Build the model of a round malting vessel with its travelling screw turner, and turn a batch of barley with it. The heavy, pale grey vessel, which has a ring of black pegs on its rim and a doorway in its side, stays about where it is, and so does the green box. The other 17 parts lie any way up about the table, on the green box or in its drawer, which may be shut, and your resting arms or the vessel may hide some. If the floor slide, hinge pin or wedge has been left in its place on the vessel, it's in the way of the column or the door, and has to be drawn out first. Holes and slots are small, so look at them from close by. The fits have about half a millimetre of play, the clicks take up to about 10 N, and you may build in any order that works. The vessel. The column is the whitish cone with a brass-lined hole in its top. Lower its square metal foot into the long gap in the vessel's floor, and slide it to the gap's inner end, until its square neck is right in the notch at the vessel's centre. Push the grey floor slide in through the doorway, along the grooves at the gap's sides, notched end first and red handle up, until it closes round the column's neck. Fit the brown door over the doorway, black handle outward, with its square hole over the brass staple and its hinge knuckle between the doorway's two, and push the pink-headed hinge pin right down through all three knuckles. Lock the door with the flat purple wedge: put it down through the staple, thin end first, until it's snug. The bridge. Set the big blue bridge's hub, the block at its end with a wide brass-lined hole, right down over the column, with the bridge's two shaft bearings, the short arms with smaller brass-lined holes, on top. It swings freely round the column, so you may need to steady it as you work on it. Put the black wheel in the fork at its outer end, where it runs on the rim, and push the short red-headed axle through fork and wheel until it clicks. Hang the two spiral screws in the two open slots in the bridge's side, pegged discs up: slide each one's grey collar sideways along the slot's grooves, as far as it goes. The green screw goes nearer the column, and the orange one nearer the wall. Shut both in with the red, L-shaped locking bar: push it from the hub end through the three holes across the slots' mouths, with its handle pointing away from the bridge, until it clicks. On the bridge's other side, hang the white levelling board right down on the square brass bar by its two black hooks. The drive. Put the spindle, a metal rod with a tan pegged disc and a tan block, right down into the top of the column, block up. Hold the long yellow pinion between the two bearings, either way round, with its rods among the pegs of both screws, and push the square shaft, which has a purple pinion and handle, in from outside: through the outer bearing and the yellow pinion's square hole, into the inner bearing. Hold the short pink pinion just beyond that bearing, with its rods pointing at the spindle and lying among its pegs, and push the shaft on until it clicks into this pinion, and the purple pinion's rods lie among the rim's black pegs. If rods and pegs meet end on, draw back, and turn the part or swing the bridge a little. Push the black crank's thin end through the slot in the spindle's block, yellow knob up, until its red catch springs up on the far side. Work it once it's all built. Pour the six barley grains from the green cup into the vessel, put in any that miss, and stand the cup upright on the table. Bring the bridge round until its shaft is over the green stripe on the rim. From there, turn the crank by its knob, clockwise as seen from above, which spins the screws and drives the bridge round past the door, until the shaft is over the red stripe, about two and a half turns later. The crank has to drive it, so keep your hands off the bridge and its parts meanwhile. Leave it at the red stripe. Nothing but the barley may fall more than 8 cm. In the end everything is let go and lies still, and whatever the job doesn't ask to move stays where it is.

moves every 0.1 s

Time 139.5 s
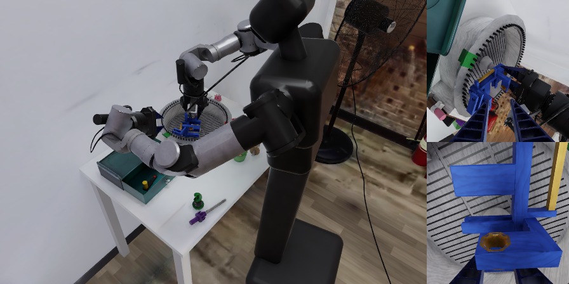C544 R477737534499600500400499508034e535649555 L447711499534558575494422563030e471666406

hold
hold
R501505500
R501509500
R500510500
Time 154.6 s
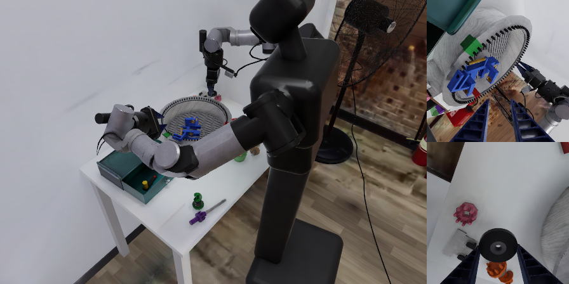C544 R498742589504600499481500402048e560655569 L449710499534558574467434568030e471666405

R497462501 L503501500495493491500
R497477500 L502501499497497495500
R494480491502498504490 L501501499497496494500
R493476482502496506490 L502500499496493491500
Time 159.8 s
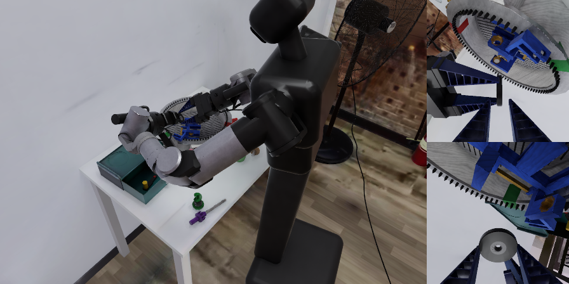C544 R463715509417556505525545414048e573684552 L461712503542556571417556505026e473668400

L503504505
L502503505
L503503505
L503503505
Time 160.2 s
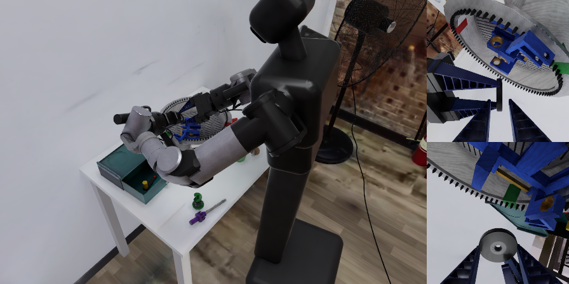C544 R463715509417556505525545414048e573684552 L462714505542556571417556505026e473669401

L503503505
L502502503
hold
L499500501500500500475
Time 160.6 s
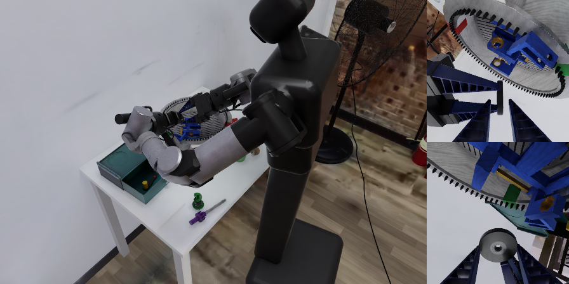C544 R463715509417556505525545414048e573684552 L463715506543556571417556506026e473670402

L499500501500500500475
L500500501500501500489
L500500500500500501493
L500500500500500500494
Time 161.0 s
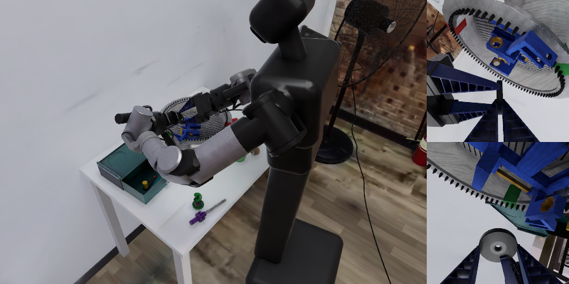C544 R463715509417556506525545414048e573684552 L463715506542556571417556506007e473670402

L500500500500500500494
hold
hold
hold
hold
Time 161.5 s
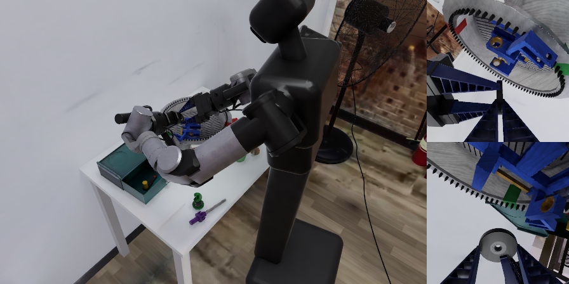C544 R463715509417556506525545414048e573684552 L463715506543556571417556506007e473670402

R500500500500500501514
R500500500500500501512
R500500500500500500510
hold
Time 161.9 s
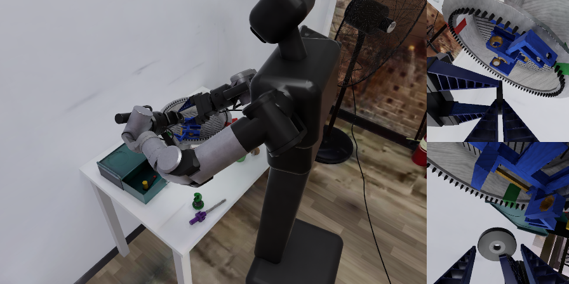C544 R463715509417556505525545414059e573684552 L463715507542556571417556506007e473670402

hold
hold
R508495500
R517489500
R521488500
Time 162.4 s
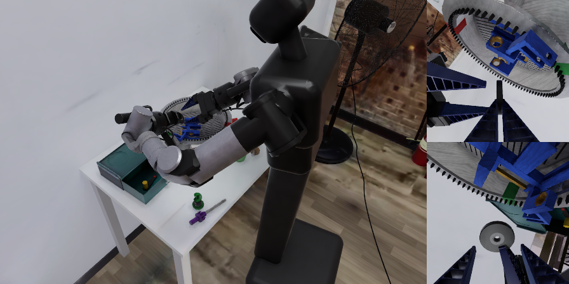C544 R468712509417556505525545414059e575684553 L463715507542556571417556506007e473670402

R521487500
R512492500
R504498501
R500501502
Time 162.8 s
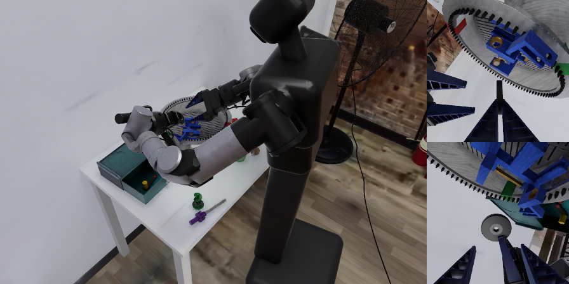C544 R472709508417556505525545414059e578683554 L463715507542556571417556506007e473669403

R500501502
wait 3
L500500499500507505494
L500500498500513509494
L498498500500515511494
L498500499499515511494
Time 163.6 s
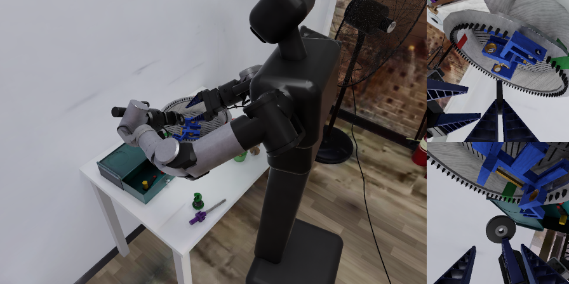C544 R472710509417556505525545414059e578683554 L463715505547562563413545521007e471666408

L498499500499515511494
L498499500500515511494
L498499499500515512494
L498500499499514511494
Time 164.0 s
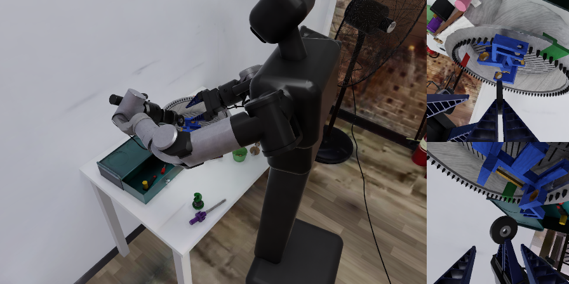C544 R472710509417556505525545414059e578683554 L462715504549571551414530541007e469661416

L499499500499515511494
L499499499500515511494
L498499499500515511494
L498500499499515511494
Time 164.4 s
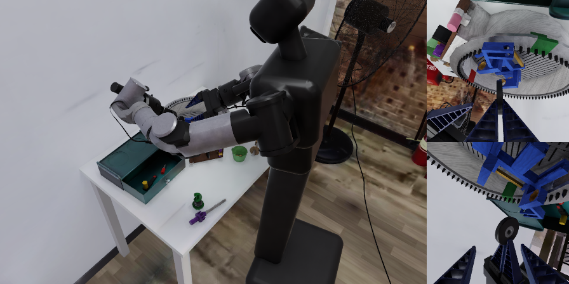C544 R472710509417556505525545414059e578683554 L462715503547578541420518557007e468657422

L499499500500515511494
L499499499500515512494
L499499499499515512494
L500498500500516511494
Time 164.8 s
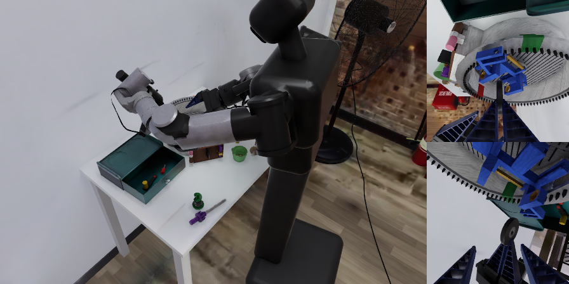C544 R472710509417556505525545414059e578683554 L461715502540587530435505575007e467653426

L500499500500516511494
L499499499499516511494
L500499499499516511494
L500499499500515511494
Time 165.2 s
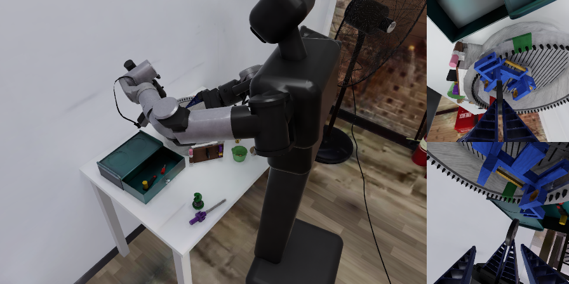C544 R472710509417556505525545414059e578683554 L460715501533592521451497587007e467650429

L500499499500516512494
L498499499500516512494
L499498500500516511494
L498499499500515511494
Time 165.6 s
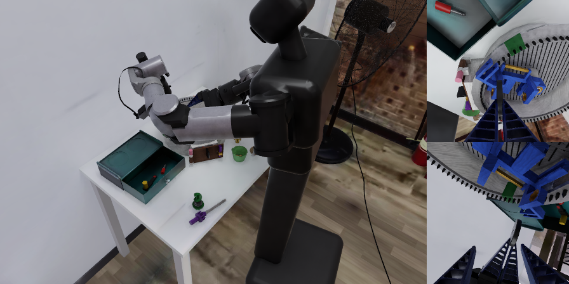C544 R472710509417556505525545414059e578683554 L460715500521597515473491596007e467648430

L498499499500516512494
L499499499500516512494
L499498500500516511494
L499498499499516511494
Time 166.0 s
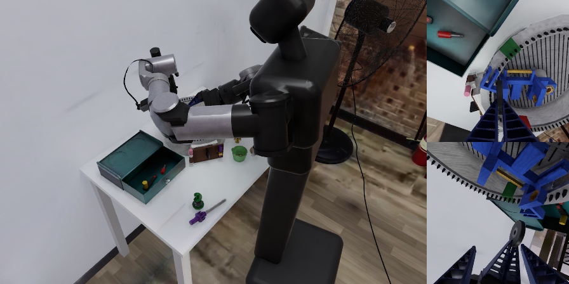C544 R472710509417556505525545414059e578683554 L459715499506599511500489599007e466646429

L498499499499515512494
L499499500500516512494
L499499500500516511494
L499498499500516511494
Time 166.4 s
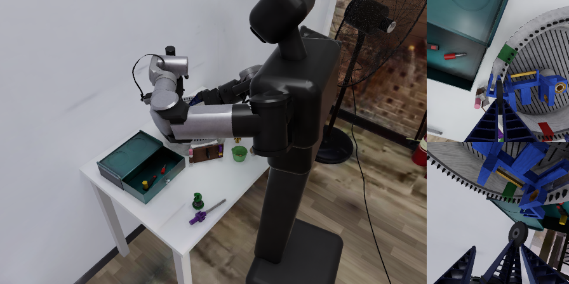C544 R472710509417556505525545414059e578683554 L458715499491599510524492597008e466645428

L499498499500516511494
L500499500500516511493
L500502501500511508493
L501505500500506504493
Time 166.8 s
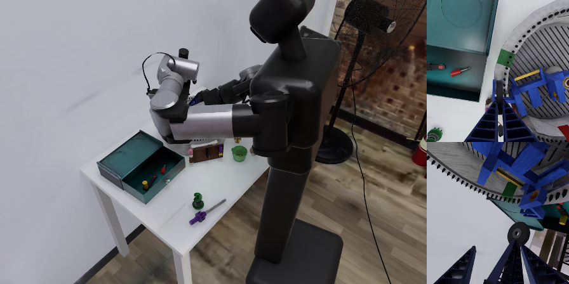C544 R472710509417556505525545414059e578683554 L458716498480597513542496591008e465644426

L500505500500504502493
L500506500500504502493
L500506501500504503493
L500505500500503502493
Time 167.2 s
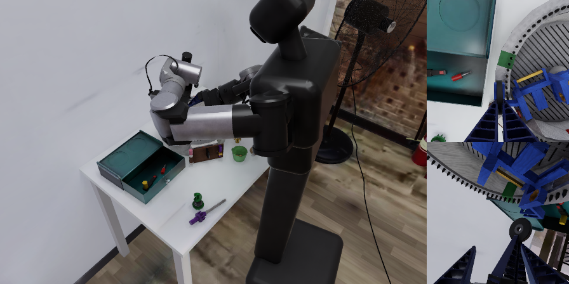C544 R472710509417556505525545414059e578683554 L457718498477596514546498589008e465645425

L501502501
hold
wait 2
L499501501500501500493
L498502501499502501493
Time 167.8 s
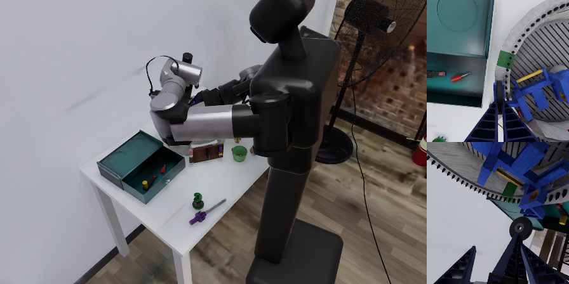C544 R472710509417556505525545414059e578683554 L457719498477596514548499588008e465645425

L499502500
hold
hold
hold
L500502501
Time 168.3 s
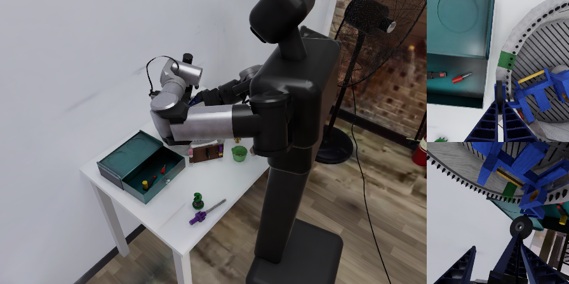C544 R472710509417556505525545414059e578683554 L457719498477596513548500588008e465645426

L500504501
L500504500
L500505500
L500506500
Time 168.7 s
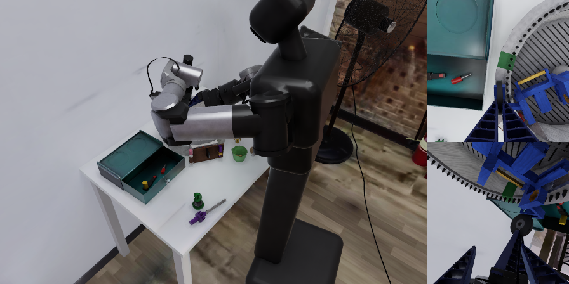C544 R472710509417556505525545414059e578683554 L457721498476596513548500588008e466646426

L500506500500501499493
L500503500
hold
hold
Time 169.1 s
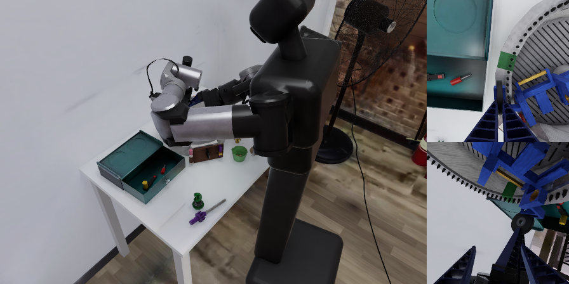C544 R472710509417556505525545414059e578683554 L457721498477596514549499587008e466647426

hold
L501505500
L501508500
L500508500499500501493
L499504500
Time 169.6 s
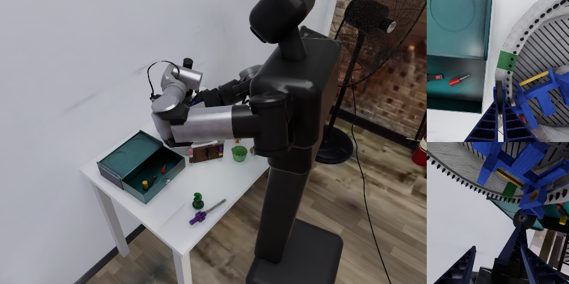C544 R472710509417556505525545414059e578683554 L457724498477596513549500587008e466648426

L500504500
L499505500
L500507500
L500507499500501500493
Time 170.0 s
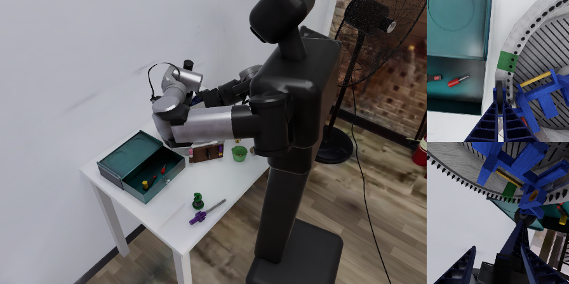C544 R472710509417556505525545414059e578683554 L457726498477596513550500587008e466649426

L500504499
hold
hold
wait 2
L499501500500500500514
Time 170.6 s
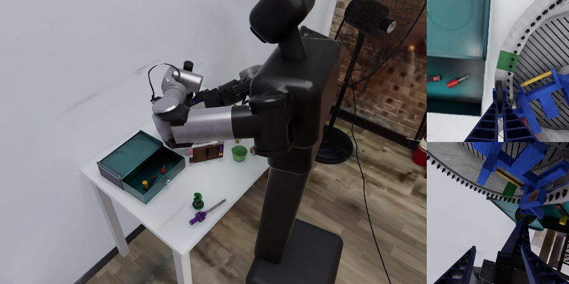C544 R472710509417556505525545414059e578683554 L457727498477596513550500587009e466649426

L499500500500500500509
L500500500500500500506
hold
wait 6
L502488498
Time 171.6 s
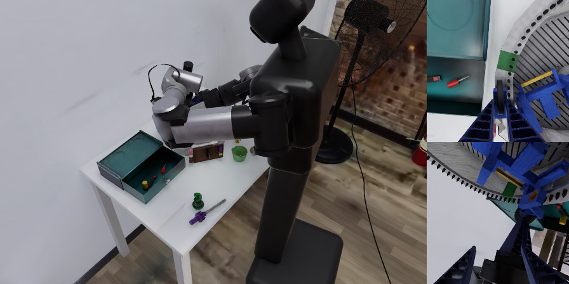C544 R472710509417556505525545414059e578683554 L457726498477596513550500586017e466649426

L505476497
L501480493499507499500
L498490489498514498500
L494500486498516497500
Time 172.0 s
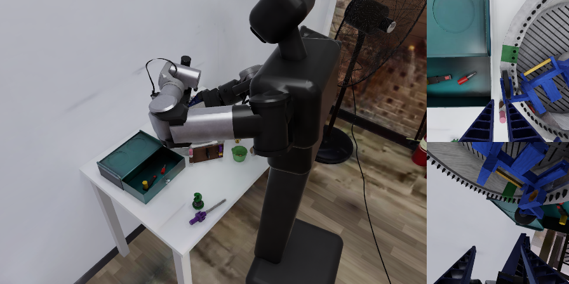C544 R472710509417556505525545414059e578683554 L457720495479597513559502581017e465645423

L494506487498517497500
L493510486498516497505
L493512486498516497500
L492514484498516498500
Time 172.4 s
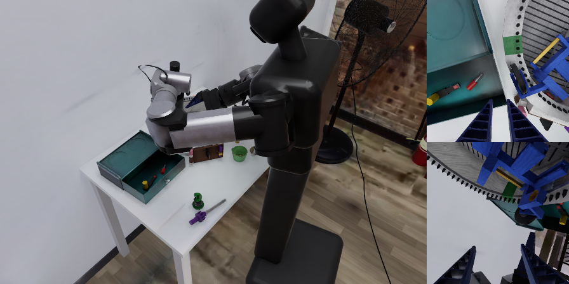C544 R472710509417556505525545414059e578683554 L454724489488598515581501559021e464646416

L492515484499516498500
L493516484499516498500e502511486
L493516484499516498500e502511488
L493516485500516498500
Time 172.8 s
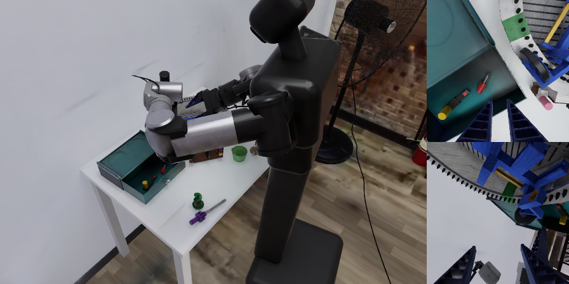C544 R472710509417556505525545414059e578683554 L452730483494598517593500536021e464649411

L492517485500516499500
L492519485500516499505
L493520484500516499505
L493520484500515500505
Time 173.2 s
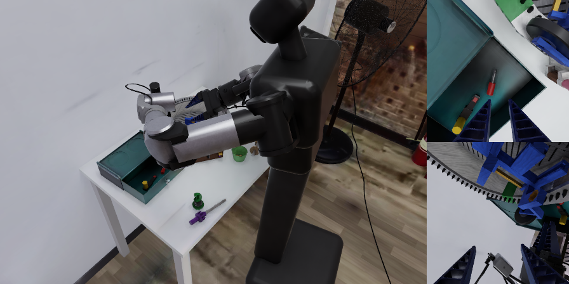C544 R472710509417556505525545414059e578683554 L448737477499598518599499511026e465651406

L494519486500513500500
L496515489500509500500
L496513491500506500500
L497512493500506500500
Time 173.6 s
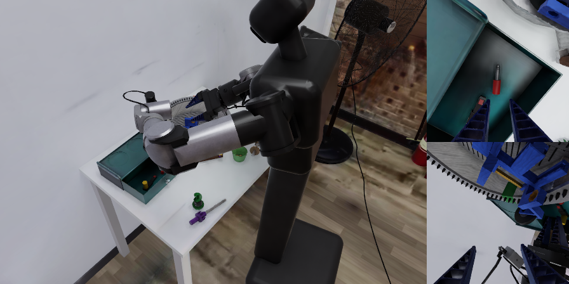C544 R472710509417556505525545414059e578683554 L446743473501598519600500496028e466653404

L498510494500505500500
L499508496501504500500
L499507496500503499500
L499507495500502499500
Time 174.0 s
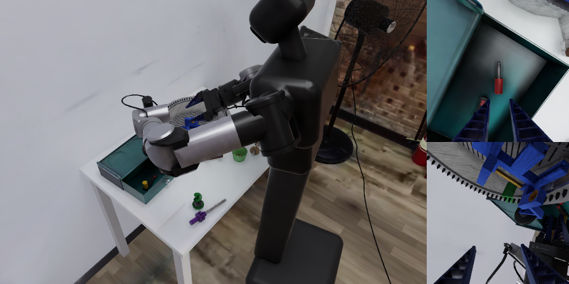C544 R472710509417556505525545414059e578683554 L445746472502598519600500490028e466654403

L500507497500503500500
L500507497500503500500
L499505497
L500504498
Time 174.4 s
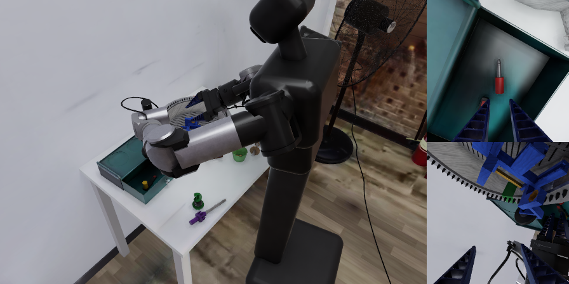C544 R472710509417556505525545414059e578683554 L445747471502598519599500487028e466655403

L501502499
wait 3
L501509501499501500500
L501515503
L501514502498500500500
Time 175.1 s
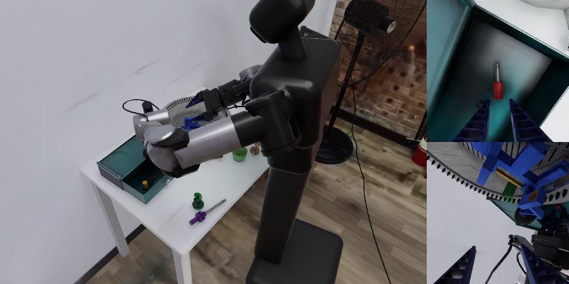C544 R472710509417556505525545414059e578683554 L445751471503598518599500486028e467657405

L499511500
L499509501
L499508501
L500507500
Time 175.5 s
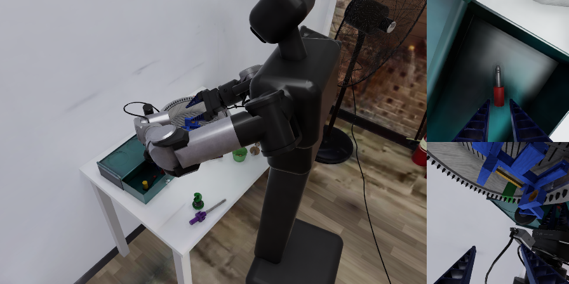C544 R472710509417556505525545414059e578683554 L445755472502598517599500487028e467659407

L500506500
L500506500
L500507501
L500507501
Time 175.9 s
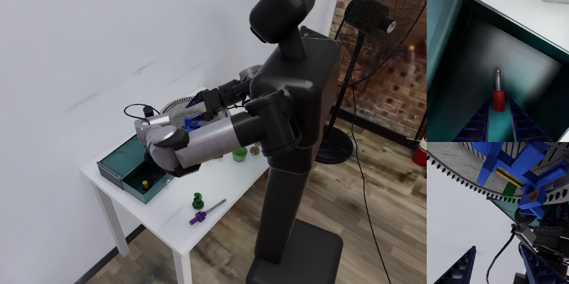C544 R472710509417556505525545414059e578683554 L445757472502598517599500487028e468660408

L500504500
hold
L499500500500500500472
L499500500500500500472
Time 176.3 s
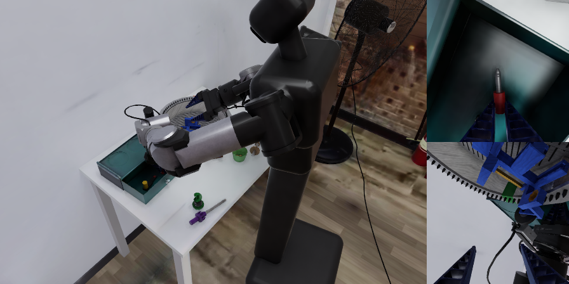C544 R472710509417556505525545414059e578683554 L445758472502598517599500486014e468660408

L499500500500500500486
L500500500500500500488
L500500500500500500488
L500500500500500500488
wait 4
L500489500
L500478500
L500470505501504500490
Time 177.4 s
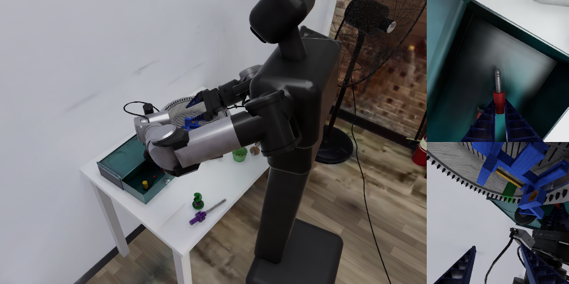C544 R472710509417556505525545414059e578683554 L446753472503599517599499485013e467658407

L502469509502508500490
L502469514504512500490
L503471516505515499490
L504471516505516499490
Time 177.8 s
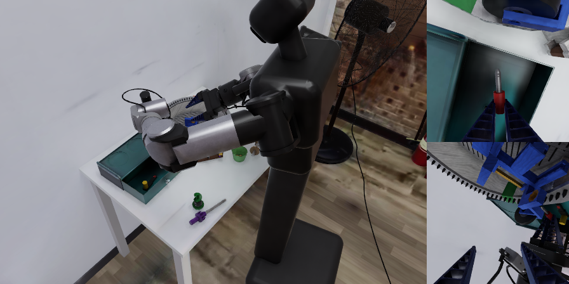C544 R472710509417556505525545414059e578683554 L447741477508597521594499467013e465653407

L504471516505516499490
L503480513503511499490
L501490510502504500490
L503495508501502500490e501504504
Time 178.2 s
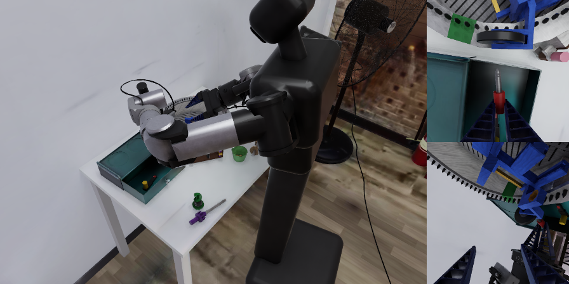C544 R472710509417556505525545414059e578683554 L449734482512597523589500455013e465651409

L503495507501502500490
L503497506501502500490
L502497505500502500490
L503496506500503500490
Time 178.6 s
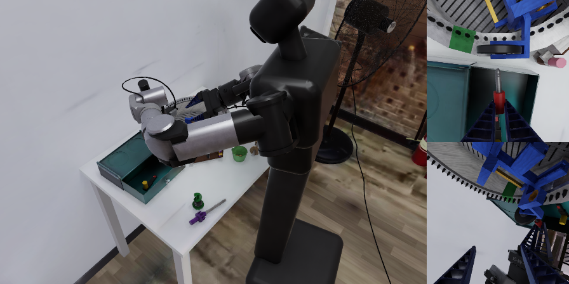C544 R472710509417556505525545414059e578683554 L450733484513596524588500452013e465652410

L502496505
L501498502
hold
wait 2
L500498502502502499490
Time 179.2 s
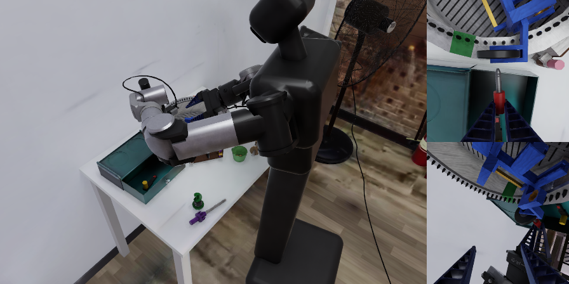C544 R472710509417556505525545414059e578683554 L451732485513596524587500450013e465651411

L500498504503504499490
L499500502
hold
hold
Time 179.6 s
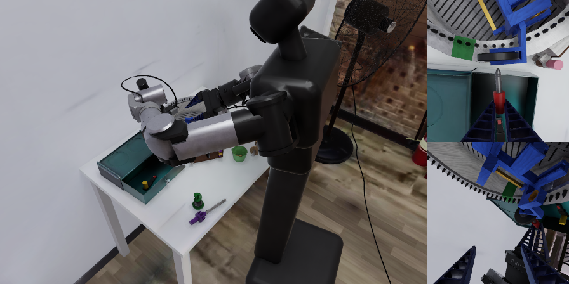C544 R472710509417556505525545414059e578683554 L450732486514596525586501448013e465652411

hold
L501501501
L501501502501500499490
L501500502
L501500502
